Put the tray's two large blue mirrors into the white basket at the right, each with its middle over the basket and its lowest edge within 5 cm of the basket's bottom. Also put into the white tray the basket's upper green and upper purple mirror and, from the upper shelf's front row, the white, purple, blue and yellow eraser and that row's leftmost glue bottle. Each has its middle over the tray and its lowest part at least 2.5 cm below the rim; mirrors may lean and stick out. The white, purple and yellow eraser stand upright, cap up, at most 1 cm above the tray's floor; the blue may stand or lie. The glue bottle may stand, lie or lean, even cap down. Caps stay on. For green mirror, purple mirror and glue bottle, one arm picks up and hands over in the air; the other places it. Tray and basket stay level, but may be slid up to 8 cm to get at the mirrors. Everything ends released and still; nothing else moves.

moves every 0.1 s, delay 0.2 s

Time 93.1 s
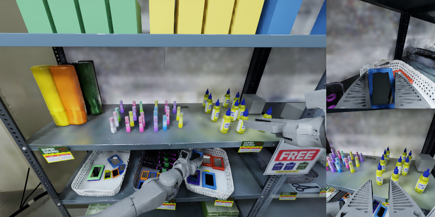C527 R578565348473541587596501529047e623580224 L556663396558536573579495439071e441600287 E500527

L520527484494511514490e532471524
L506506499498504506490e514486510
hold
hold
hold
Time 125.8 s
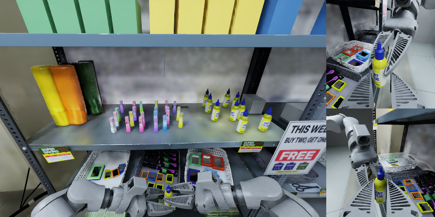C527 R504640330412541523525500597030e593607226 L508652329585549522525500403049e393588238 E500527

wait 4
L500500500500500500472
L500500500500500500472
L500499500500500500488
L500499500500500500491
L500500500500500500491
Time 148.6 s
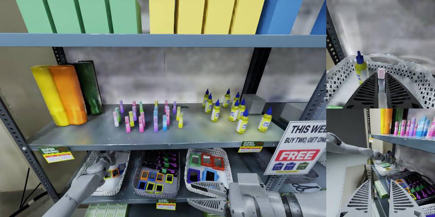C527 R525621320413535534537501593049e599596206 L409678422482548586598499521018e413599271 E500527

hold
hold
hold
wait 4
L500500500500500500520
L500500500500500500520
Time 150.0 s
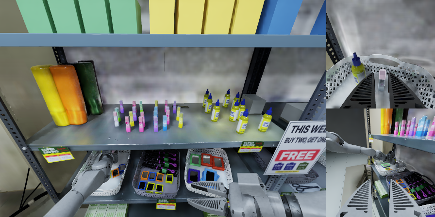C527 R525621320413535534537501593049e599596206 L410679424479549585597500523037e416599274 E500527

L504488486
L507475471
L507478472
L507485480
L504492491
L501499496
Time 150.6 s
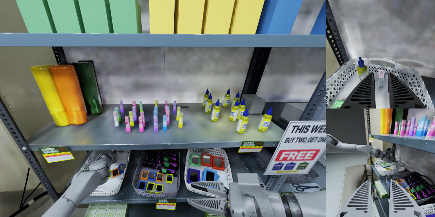C527 R525621320413535534537501593049e599596205 L412669416479548585597500524037e412601266 E500527

L499501498
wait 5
L503500498500501499500e499501496
L510500492501502497500e499503488
L521500483502505494500e498506477
L529498474503507491500e497507465
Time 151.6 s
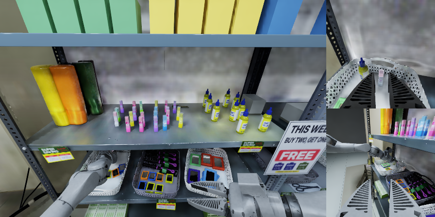C527 R525621320413535534537501593049e599596205 L413668414480549585597500523037e410601261 E500527

L534493464503508489500e497506454
L537485456504509488500e496504445
L540478448505511488500e496499438
L540469441506512488500e496493432
L541458435506513489500e496486429
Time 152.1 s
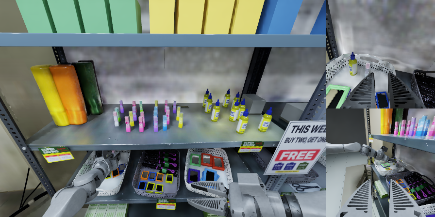C527 R525621320413535534537501593049e599596205 L427660399500544590598481509037e409603241 E500527

L542450431506514491500e497478429
L546445428506515493500e497471431
L549443427505516495500e497464435
L552441428505517496500e498460441
L554444430504517497500e498457449
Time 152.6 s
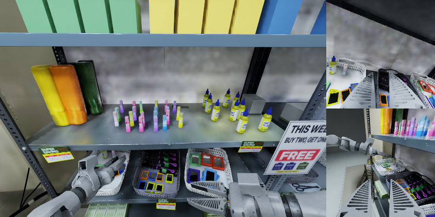C527 R525621320413535534537501593050e599596205 L448633368528529591593467482037e407593208 E500527

L553450434502517498500e499457457
L551456441502516498500e499460466
L545465450501513499500e499465474
L533474462500510499500e500472482
L521485476500506499500e500483489
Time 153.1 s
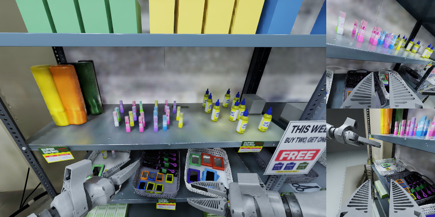C527 R525621320413535534537501593050e599596205 L473605337554522581582466454037e406574186 E500527

L509495490e501493495
L502498498
hold
hold
hold
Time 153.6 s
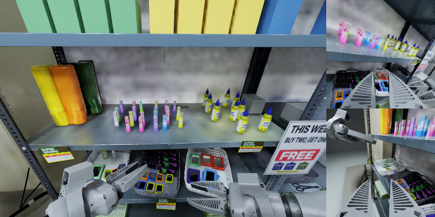C527 R525621320413535534537501593050e599596205 L481600329560521577578465449037e405568183 E500527

L501497502e499502502
L503492509501500499500e494507509
L507484517502500497500e488513520
L512478524503500496500e483518530
L516474528503501496500e479521540
L519471530502502498500e476520550
L521471530e474516558
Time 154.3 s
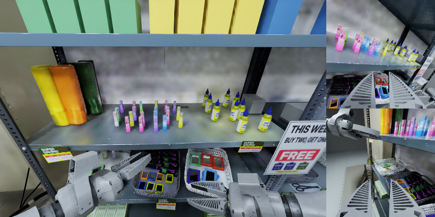C527 R525621320413535534537501593050e599596205 L484593337561516578577462448037e400572191 E500527

L522473527502503502500e474509563
L521476524501503505500e475501565
L517481522500503509500e476492567
L511484519501502513500e478482564
L503488517501500516500e481473558
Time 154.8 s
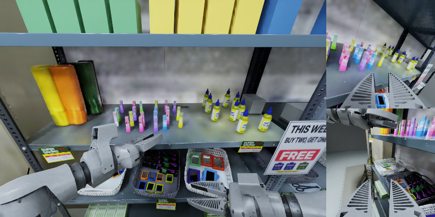C527 R525621320413535534537501593050e599596205 L494581349563518575575462446037e388576219 E500527

L495491515501499518500e484467551
L486492515502498518500e488464542
L480492515502496518500e491463532
L477493513502495516500e493465525
L476489512504496514500e495470516
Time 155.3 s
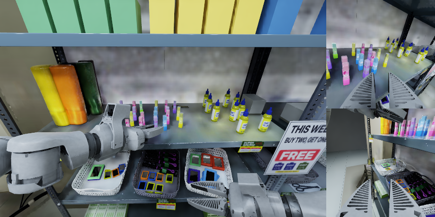C527 R525621320413535534537501593050e599596205 L493578356555536576584483448037e380564244 E500527

L480492508502497511500e497477510
L487495505501497507500e499485507
L494496504501498503500e499493503
L499497501
hold
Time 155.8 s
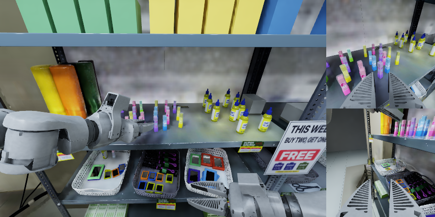C527 R525621320413535534537501593050e599596205 L484576360542543580588500453037e378552252 E500527

hold
hold
L502502505
L505505510
L504503514
L503500514e502503512
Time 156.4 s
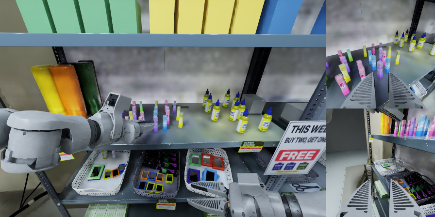C527 R525621320413535534537501593050e599596205 L485577361542544579588500453037e378551253 E500527

L503500512e503509512
L503498512
L503499511
L502498511
L500497508
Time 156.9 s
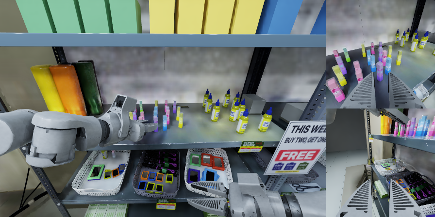C527 R525621320413535534537501593050e599596205 L488580365542544579588500453037e379551260 E500527

L500498507e502509504
L502501507e503510505
L502501507
L501499507
L500500506
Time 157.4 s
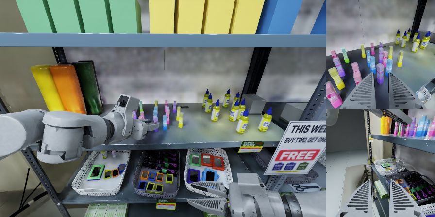C527 R525621320413535534537501593050e599596205 L489581368542544579588500453037e380553263 E500527

L500500506
L500501505
L500501505
L500501504
L500500504
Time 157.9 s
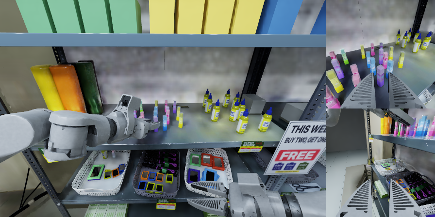C527 R525621320413535534537501593050e599596205 L490581371542543580588500453037e381555266 E500527

L500500504
L500500504
L500501504e499496500
L499501504e499495500
L499499504
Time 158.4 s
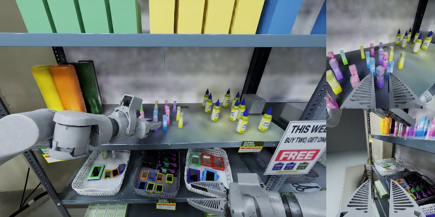C527 R525621320413535534537501593050e599596205 L491582372542543579588500453037e382556267 E500527

L500500504
L501500504
L501500503
L501500503
L501501503
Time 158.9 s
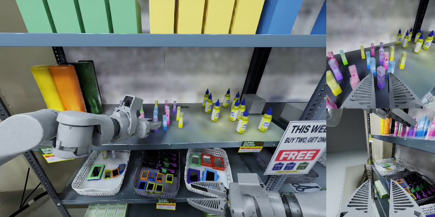C527 R525621320413535534537501593050e599596205 L491582373542543580588500453037e382555268 E500527

L500500503
L498500502e499496498
L498500502e498496498
L499499501
hold
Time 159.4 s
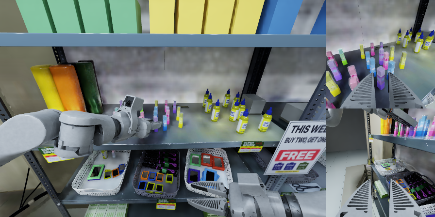C527 R525621320413535534537501593050e599596205 L491583374542543580588500453037e382555269 E500527

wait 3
L500500500500501500495
L500500500500500500495
L499501501500500500492
L500500500500500500492
L500500500500500500492
